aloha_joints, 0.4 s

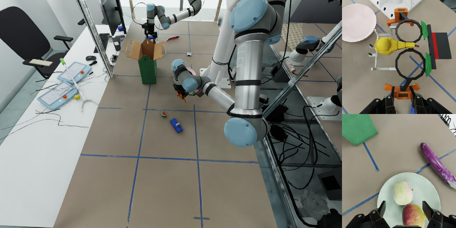R joints 63 -67 80 -67 132 -16, 644 -448 112, 8 15 -99, 86 -51 0, 88. L joints -42 -88 -124 -100 -129 75, 322 372 161, -14 -15 -98, -70 71 -1, 39. Camera 388 1115 996, 1 -56 -83, -100 -3 1
[-0.739, -1.529, -2.157, -1.753, -2.247, 1.303, 0.44, 1.107, -1.162, 1.389, -1.165, 2.303, -0.281, 1.00]

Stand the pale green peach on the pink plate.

[-0.739, -1.529, -2.157, -1.753, -2.247, 1.303, 0.00, 1.068, -1.134, 1.292, -1.069, 2.280, -0.241, 1.00]
